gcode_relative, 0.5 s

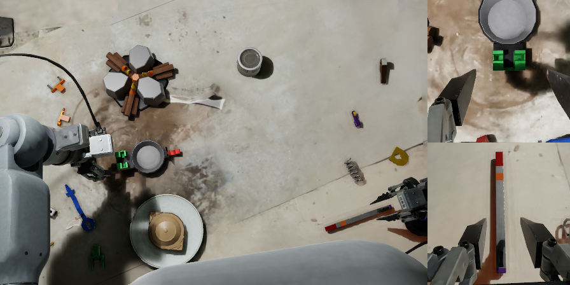R 143 -371 44, -12 60 -79, 98 20 0, 37. L 347 225 82, 1 -37 -93, -100 -4 0, 70. Camera 117 19 1204, 20 -3 -98, -14 -99 0

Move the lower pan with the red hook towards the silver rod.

T1 G91 G1 X0.0 Y0.0 Z0.0 A0.0 B0.0 C0.0 S36.1
T2 G91 G1 X-0.6 Y-2.8 Z-17.0 A-0.3 B0.0 C1.2 S69.6
